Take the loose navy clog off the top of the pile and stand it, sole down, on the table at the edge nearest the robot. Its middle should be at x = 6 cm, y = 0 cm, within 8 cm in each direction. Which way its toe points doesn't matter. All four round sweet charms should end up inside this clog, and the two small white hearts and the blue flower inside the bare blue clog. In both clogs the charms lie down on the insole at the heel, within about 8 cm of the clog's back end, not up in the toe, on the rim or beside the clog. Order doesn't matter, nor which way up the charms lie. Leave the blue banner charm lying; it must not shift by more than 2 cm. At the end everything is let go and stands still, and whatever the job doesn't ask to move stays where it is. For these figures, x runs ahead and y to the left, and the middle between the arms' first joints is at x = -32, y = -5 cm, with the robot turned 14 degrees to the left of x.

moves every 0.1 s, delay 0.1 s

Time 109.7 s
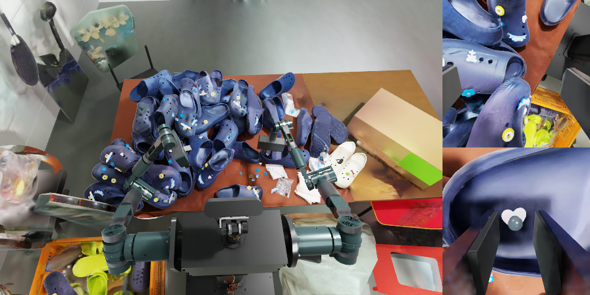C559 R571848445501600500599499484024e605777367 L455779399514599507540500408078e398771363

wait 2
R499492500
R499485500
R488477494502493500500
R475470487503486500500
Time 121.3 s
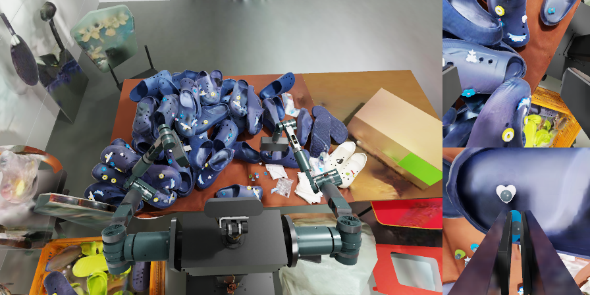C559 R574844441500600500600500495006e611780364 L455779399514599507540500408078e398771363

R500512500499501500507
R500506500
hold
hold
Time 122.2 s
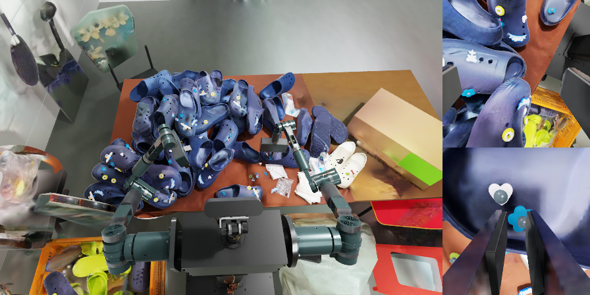C559 R573841440500600502600500494013e612783362 L455779399514599507540500408078e398771363

R491486468511500499507
R488497454515500498507
R489517454513499498506
R491534462510499498500
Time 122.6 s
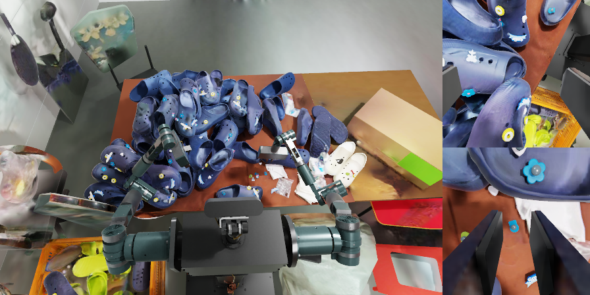C559 R568839424501598521600501495022e620794350 L455779399514599507540500408078e398771363

R494539475505500499500
R498537488502500500500e499516476
R500526495e496510485
R500517496
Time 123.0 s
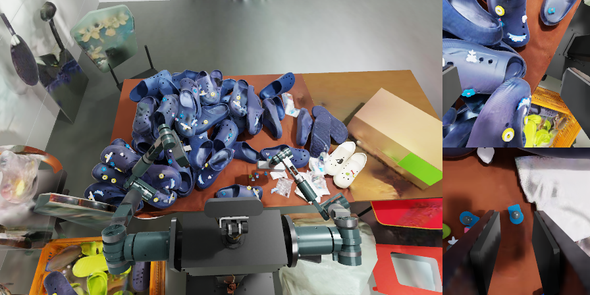C559 R568855417502597526600499495023e624801338 L455779399514599507540500408078e398771363

R500507500
hold
hold
hold
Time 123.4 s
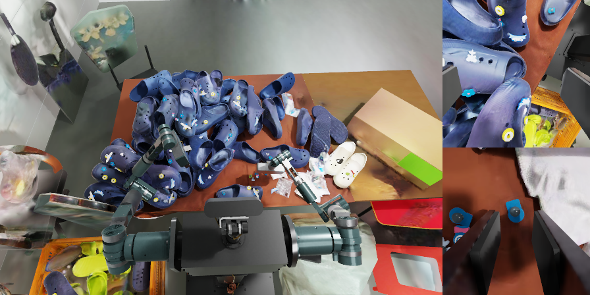C559 R568856417502596526600500495023e623802337 L455779399514599507540500408078e398771363

R499504501498502500500
R499509502496504500500
R499513504495505500500
R499517505495505501500
R499513504498502501500
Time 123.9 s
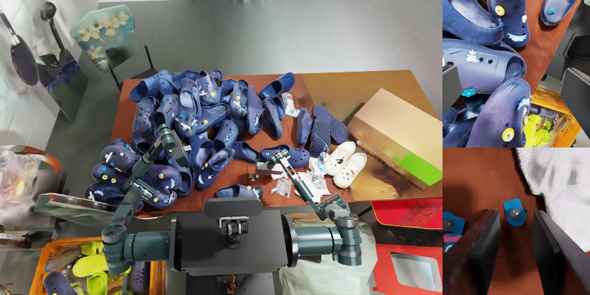C559 R567862418503598519599499488023e620802339 L455779399514599507540500408078e398771363

R500508502
R500504500500500500477
R500501500500500500477
hold
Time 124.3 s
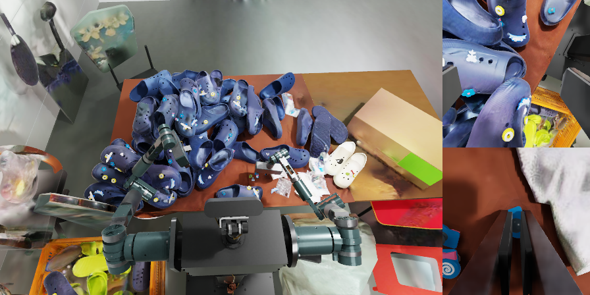C559 R567863420503598520599500488005e618802339 L455779399514599507540500408078e398771363

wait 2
R500495499
R500490498
R499481497
R499474496
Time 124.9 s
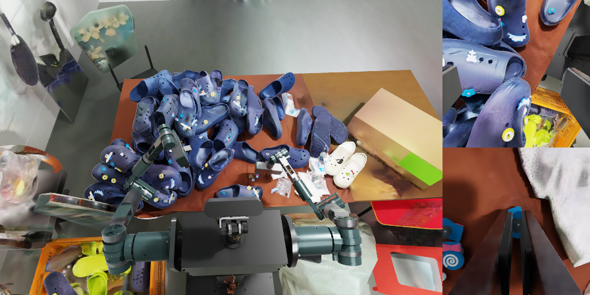C559 R567860418503598519599499488005e619802340 L455779399514599507540500408078e398771363

R499478498
R500486500
R500493500
hold
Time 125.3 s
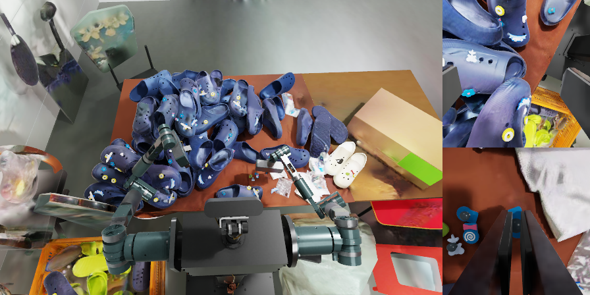C559 R567853417503598519599499488005e619801341 L455779399514599507540500408078e398771363

hold
hold
R494497498499502500496
R488493495
R474486488498503501496
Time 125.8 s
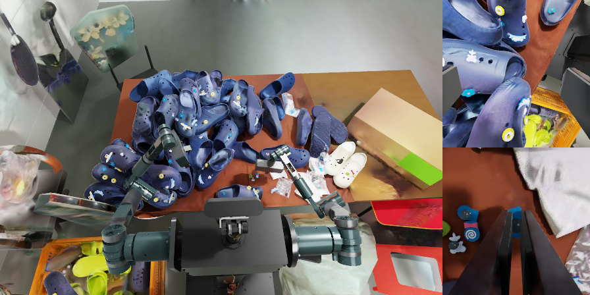C559 R565852416503598518599499486005e616801342 L455779399514599507540500408078e398771363

R463480481497506501496
R452478478497506502496
R447477476497506502496
R444479474497507502496
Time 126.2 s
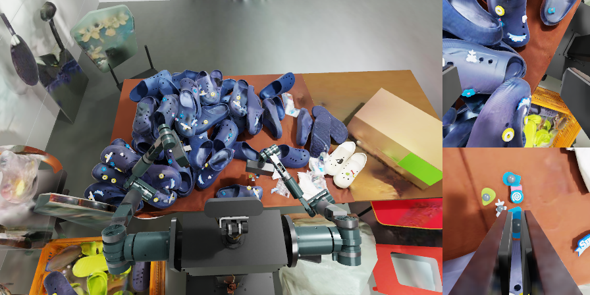C559 R547843406504599512597499476005e603800343 L455779399514599507540500408078e398771363

R442483473496507502496
R442488472495507502496
R440491471496507503496
R442499471496508502496
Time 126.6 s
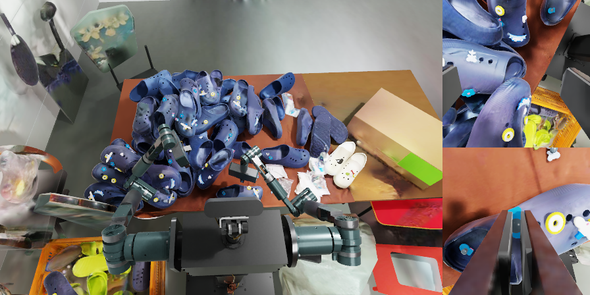C559 R523837394502600507593500464005e584797341 L455779399514599507540500408078e398771363

R442505471496508502496
R450520474496506502496
R458532478496505502496e483495495
R478533487498503500496e498497502
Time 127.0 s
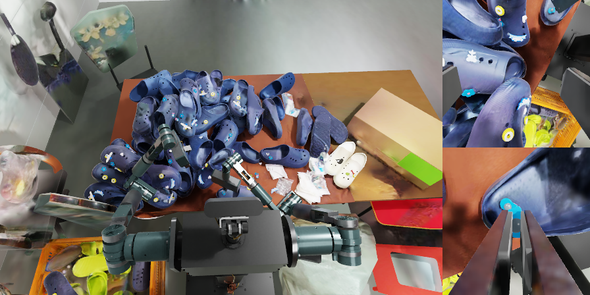C559 R501845381500600500589500454005e571795336 L455779399514599507540500408078e398771363

R495529496
R499521499500500500514
R500514499499500500507
R500507499e505498506
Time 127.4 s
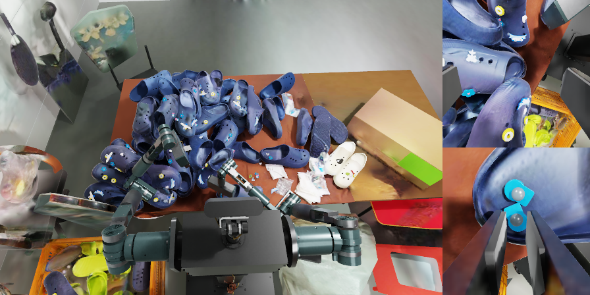C559 R499854380500600500589500454015e571795336 L455779399514599507540500408078e398771363

Re505498507
R502500502
hold
hold
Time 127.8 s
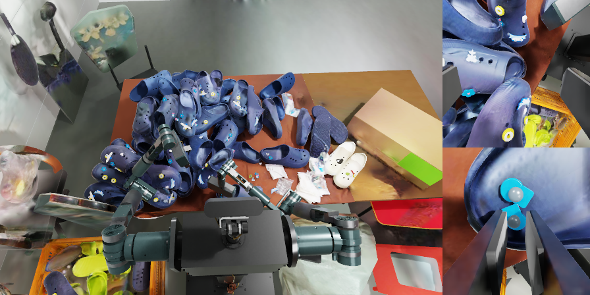C559 R500855380501600499589499454013e572795337 L455779399514599507540500408078e398771363

hold
R500494500
R500488500
R504475504500498500500
R509465507501497500500e511492519
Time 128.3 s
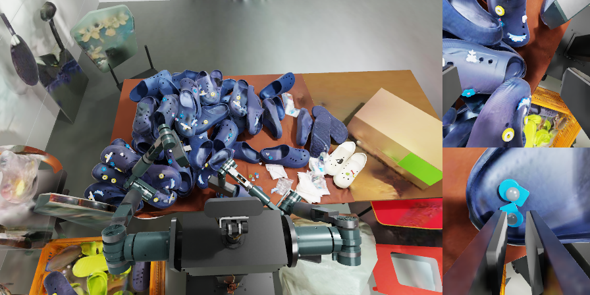C559 R501850380501600499589498455013e574794340 L455779399514599507540500408078e398771363

R524468519501492501500e525492526
R540473530501487500500
R546483534501487500504
R547491534501486500500
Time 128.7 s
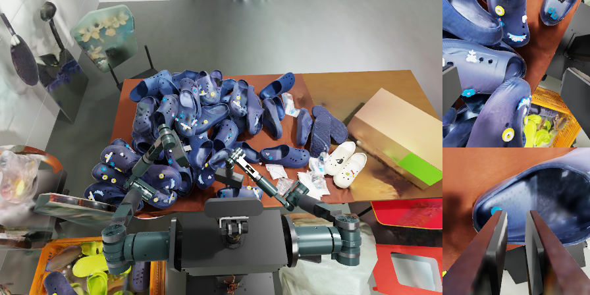C559 R513838391500600500596500471015e584791349 L455779399514599507540500408078e398771363

R549495534501485499500
R550499534501486499500
R549504534500486500505
R549508534500485500505
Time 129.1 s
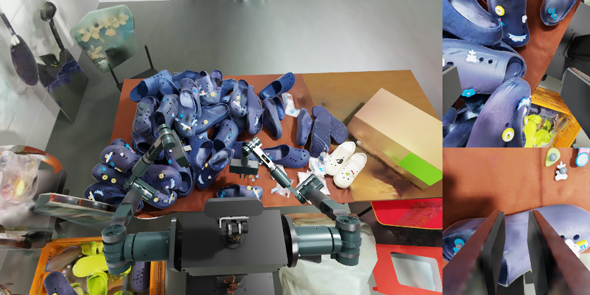C559 R533837406500600500600500495020e598789356 L455779399514599507540500408078e398771363

R547516531500486500500
R544524529500488499500
R531531520500492499500
R518536511500495500500
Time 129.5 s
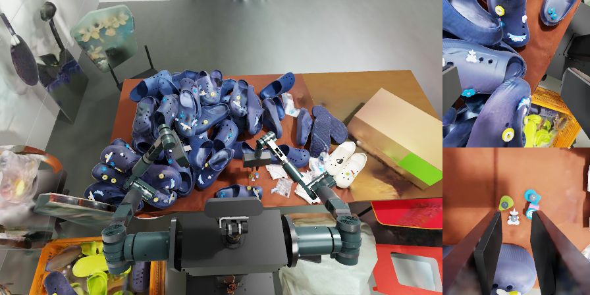C559 R551847419500600501599500513021e609787358 L455779399514599507540500408078e398771363

R509526505
R503517500
R501508500
hold
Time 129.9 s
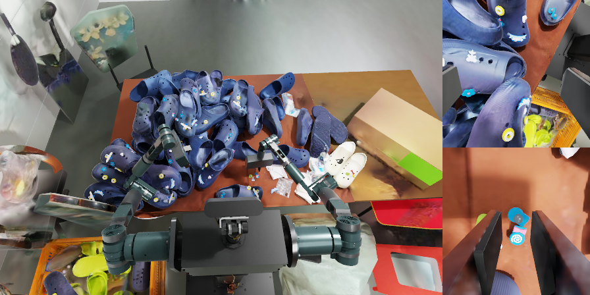C559 R553855420500600501599500515021e610788358 L455779399514599507540500408078e398771363

hold
hold
R500505499500498500500
R500510499500495500500
R500515499500495499500
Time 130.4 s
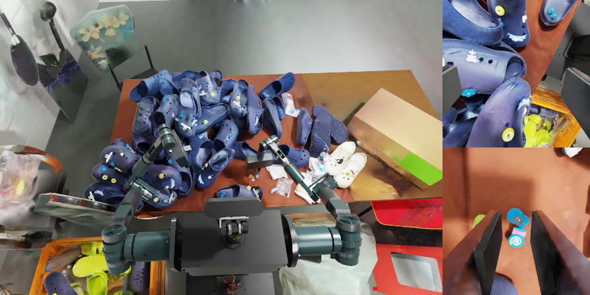C559 R553857420500600501598500519021e610788357 L455779399514599507540500408078e398771363

R500518499500496499500
R500514499
R500508499
R500503500500500500480
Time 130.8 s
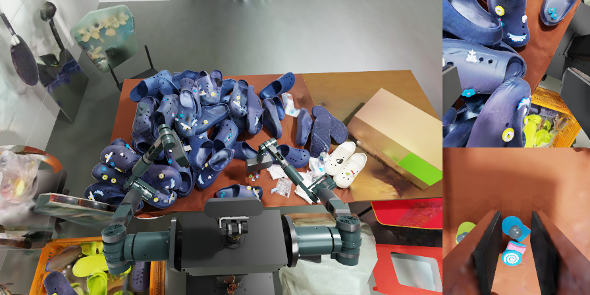C559 R553863420501600501597499522021e610789356 L455779399514599507540500408078e398771363

R500501500500500500480
hold
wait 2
R500495500
R500490500
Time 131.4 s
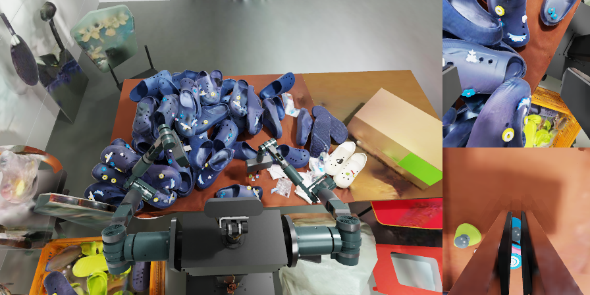C559 R553863420501600500597499523006e610789357 L455779399514599507540500408078e398771363

R500481500
R500474500
R500479502
R500486502
